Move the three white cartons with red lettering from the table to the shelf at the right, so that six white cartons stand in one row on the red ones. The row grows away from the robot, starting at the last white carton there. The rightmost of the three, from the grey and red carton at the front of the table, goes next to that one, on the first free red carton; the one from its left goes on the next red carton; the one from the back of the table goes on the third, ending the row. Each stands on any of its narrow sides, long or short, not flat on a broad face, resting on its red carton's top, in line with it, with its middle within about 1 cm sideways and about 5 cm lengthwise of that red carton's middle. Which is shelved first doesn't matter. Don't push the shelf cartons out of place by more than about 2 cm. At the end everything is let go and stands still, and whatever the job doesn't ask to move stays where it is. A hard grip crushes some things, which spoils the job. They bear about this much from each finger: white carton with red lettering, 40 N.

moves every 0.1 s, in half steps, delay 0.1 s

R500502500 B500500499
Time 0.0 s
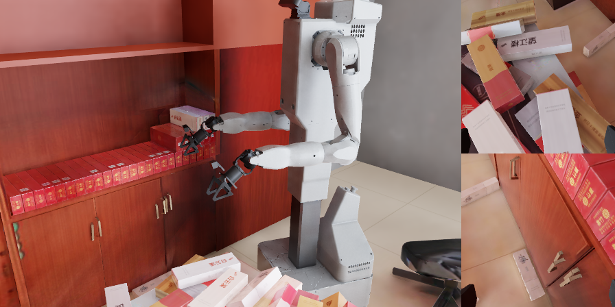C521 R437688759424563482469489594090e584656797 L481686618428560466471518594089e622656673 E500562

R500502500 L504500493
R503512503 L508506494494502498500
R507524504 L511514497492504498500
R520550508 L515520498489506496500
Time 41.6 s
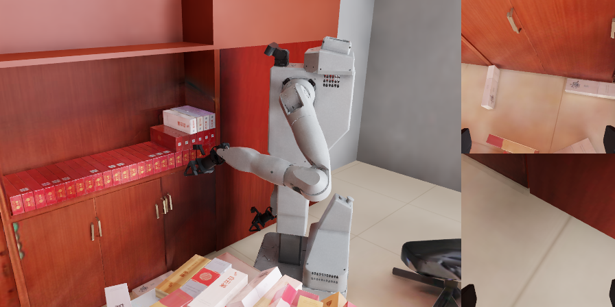C521 R536851840428567519526500597090e587709807 L454690686426560530554526580088e584672610 E500562

Re521506492 L513538441487494489500
Re521506492 L518542445489494489500
Re521506492 L522546436489494489500
Re521506492 L521546419486494487500e528464480
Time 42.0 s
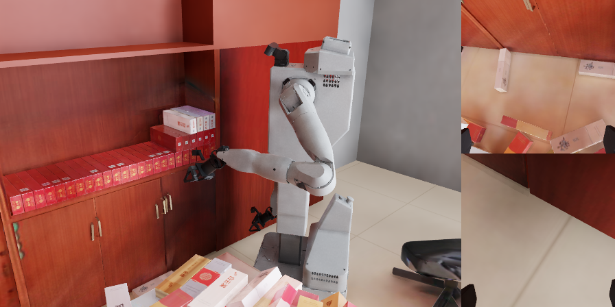C521 R536851840428567519526500597090e587709807 L455693674427565522552531580088e586664605 E500562

Re521506492 L516542438489494489500e519476486
Re521506492 L518542445489494489500
Re521506492 L517540435487494491500
Re521506492 L521544426487494489500
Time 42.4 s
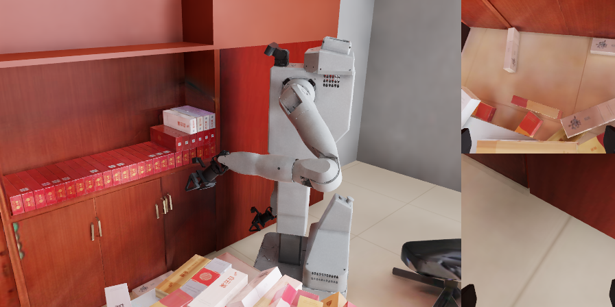C521 R536851840428567519526500597090e587709807 L458699661430570514551534579088e591658602 E500562

Re521506492 L520544436489494489500e526500503
Re521506492 L520542443490494488500e525510510
Re521506492 L517538433489490491500
Re521506492 L521544424487490489500
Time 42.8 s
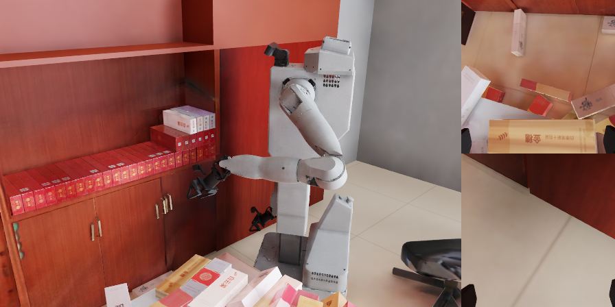C521 R536851840428567519526500597090e587709807 L460704650433574508551537578088e596656602 E500562

Re521506492 L518536437489492491500
Re521506492 L521540440491494490500e525514514
Re521506492 L521540432489492489500e526522518
Re521506492 L521542419487488491500
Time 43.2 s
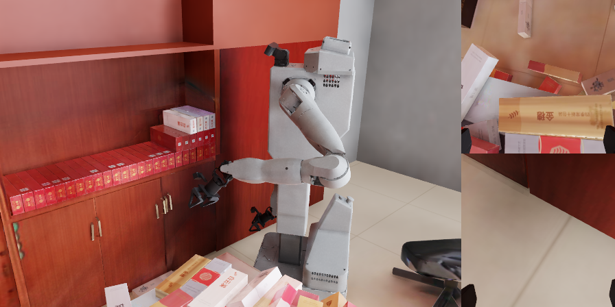C521 R536851840428567519526500597090e587709807 L463710639436577501551541576088e599655602 E500562

Re521506492 L517534439492490492500
Re521506492 L517532441489494491500e516514512
Re521506492 L521538432489494489500e519520516
Re521506492 L523544419489488491500
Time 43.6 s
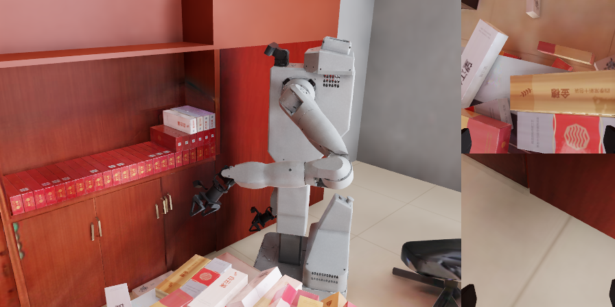C521 R536851840428567519526500597090e587709807 L466715628439579493550544574088e602657604 E500562

Re521506492 L518534439492490494500
Re521506492 L520532443490492492500
Re521506492 L519536433489492491500e511524518
Re521506492 L524542421487490489500e513532523
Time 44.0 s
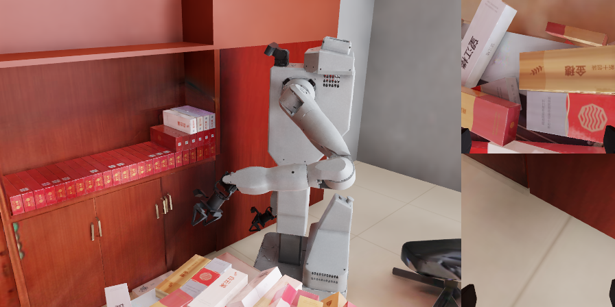C521 R536851840428567519526500597090e587709807 L468720617442581486548547574088e605658606 E500562

Re521506492 L518534439492490492500
Re521506492 L518530443492492492500
Re521506492 L517532433489492491500e504522515
Re521506492 L520538422487490491500e506532521
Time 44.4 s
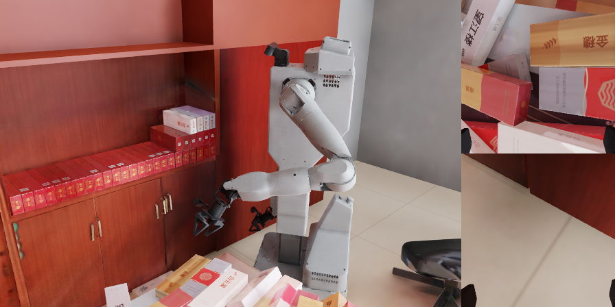C521 R536851840428567519526500597090e587709807 L470725606446582479548550572088e606661608 E500562

Re521506492 L519534441492488494500
Re521506492 L518532445494492493500
Re521506492 L517532435490492492500e500524516
Re521506492 L522536421487492491500e498532521
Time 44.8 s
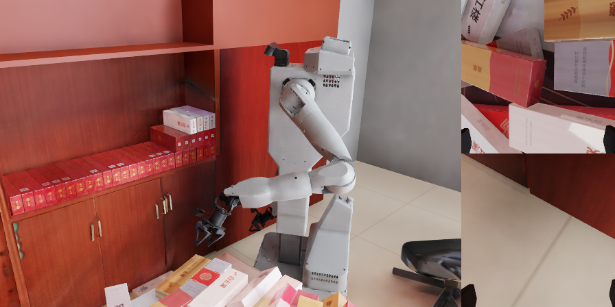C521 R536851840428567519526500597090e587709807 L472728596449582473546553571088e606664611 E500562

Re521506492 L520534443492490494500
Re521506492 L519532447494490493500
Re521506492 L517532435490490492500e492524515
Re521506492 L520536422487490491500e490530517
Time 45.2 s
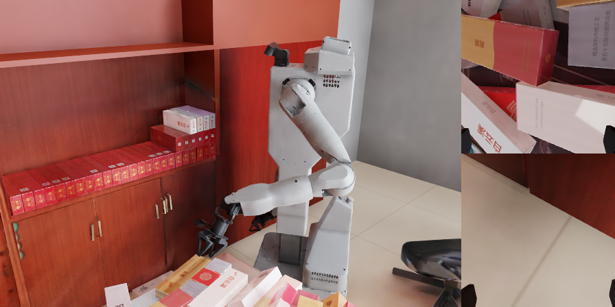C521 R536851840428567519526500597090e587709807 L476735583455582464547556568088e606668614 E500562

Re521506492 L517530448492492494500
Re521506492 L519528455494492493500
Re521506492 L518526452492492494500e492524515
Re521506492 L516524446492492494500e489530520
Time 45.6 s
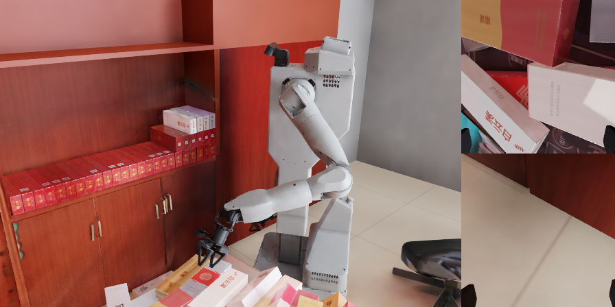C521 R536851840428567519526500597090e587709807 L477739573458580457547559565088e604671616 E500562

Re521506492 L514526461496492495500
Re521506492 L512520474499494496500
Re521506492 L511514472495494497500e494520514
Re521506492 L510512475495494497500e495524518
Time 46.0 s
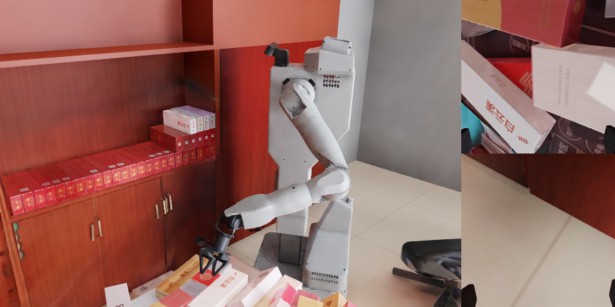C521 R536851840428567519526500597090e587709807 L479742567461580454548560564088e603674618 E500562

Re521506492 L509514481499494498500
Re521506492 L512518484499494496500
Re521506492 L513516480497494497500e495518514
Re521506492 L513512478497496497500e497522518
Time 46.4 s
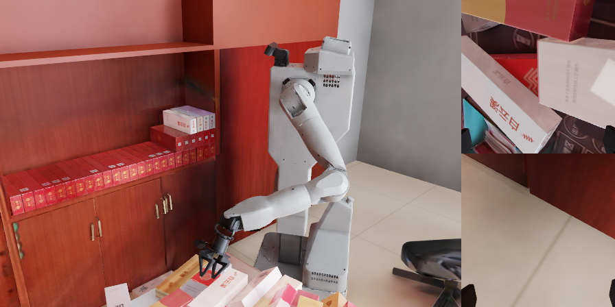C521 R536851840428567519526500597090e587709807 L479743564462579452548561563088e602677620 E500562

Re521506492 L509514489
Re521506492 L511514489499494498500
Re521506492 L511510489499494498500
Re521506492 L510508491
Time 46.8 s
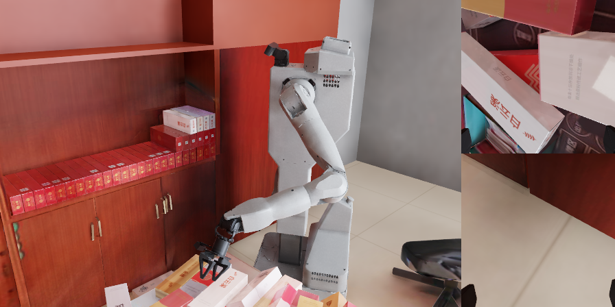C521 R536851840428567519526500597090e587709807 L480744563463579451548561563088e601679622 E500562

Re521506492 L509508493
Re521506492 L508508492
Re521506492 L509508493
Re521506492 L507508496
Re521506492 L505506496
Re521506492 L503504497
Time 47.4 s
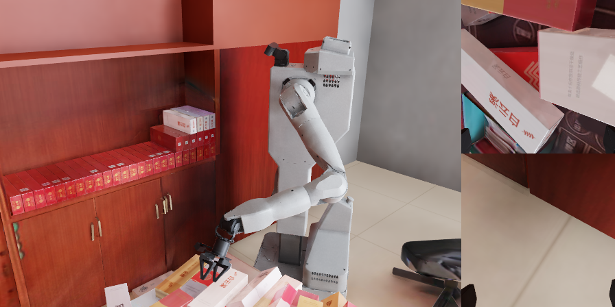C521 R536851840428567519526500597090e587709807 L480744562464579451548561563088e601679622 E500562

Re521506492 L501504498
Re521506492
Re521506492
Re521506492
Re521506492
Re521506492
L498504499
L495504497
Re521506492 L484510488502500499500
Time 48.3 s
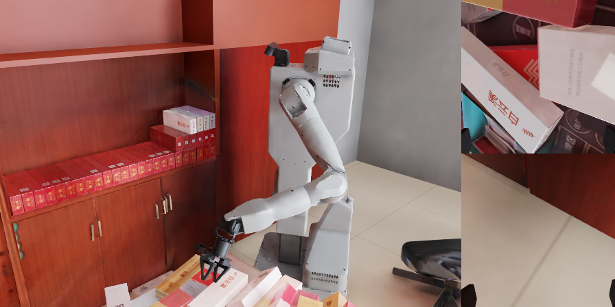C521 R536851840428567519526500597090e587709807 L481745562464579451547561564088e601679622 E500562

Re521506492 L476514482503498497500
Re521506492 L457518466505496496500e438516494
Re521506492 L441520460506498498500e421516493
Re521506492 L433522454506498498500
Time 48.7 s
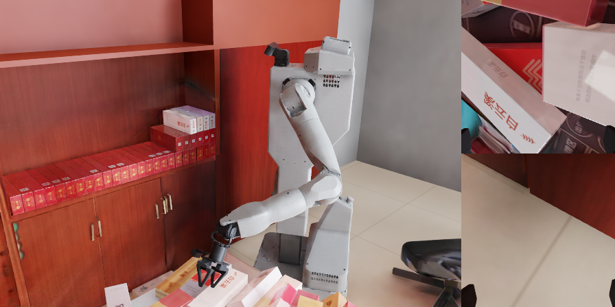C521 R536851840428567519526500597090e587709807 L479748557468581452547558567088e596680621 E500562

Re521506492 L436522455507498496500
Re521506492 L453510465
Re521506492 L451508466504496499500
Re521506492 L444520463506498498500
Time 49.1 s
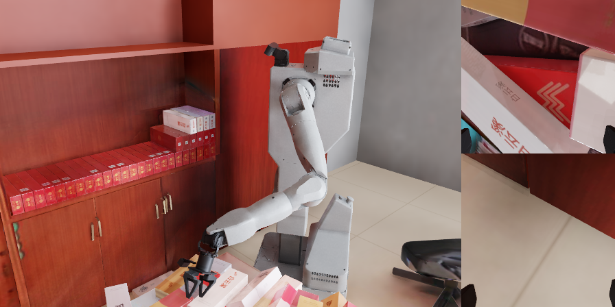C521 R536851840428567519525500597090e587709807 L467752548471584455547554570088e578681619 E500562

Re521506492 L467522470505496496500
Re521506492 L460510474504498501500
Re521506492 L455516473504500501500
Re521506492 L472528466
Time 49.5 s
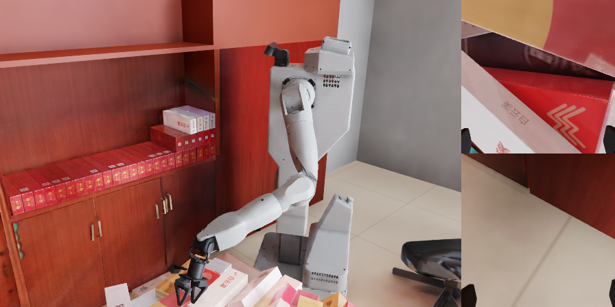C521 R536851840428567519526500597090e587709807 L461756544473586457547551572088e568681618 E500562

Re521506492 L470526481
Re521506492 L480526487
Re521506492 L489528491
Re521506492 L501518504
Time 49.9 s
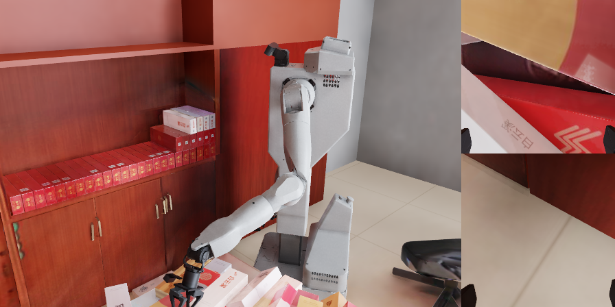C521 R536851840428567519526500597090e587709807 L457763539474587458546549574088e557681619 E500562

Re521506492 L512510513
Re521506492 L519506524
Re521506492 L532512526
Re521506492 L537514529
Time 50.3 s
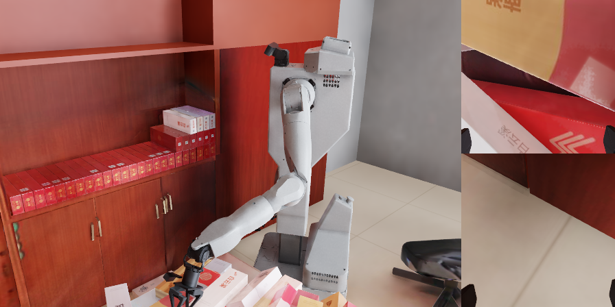C521 R536851840428567519526500597090e587709807 L457763542472586458546550573088e559682620 E500562

Re521506492 L536514534
Re521506492 L534514534
Re521506492 L536516534
Re521506492 L537516536
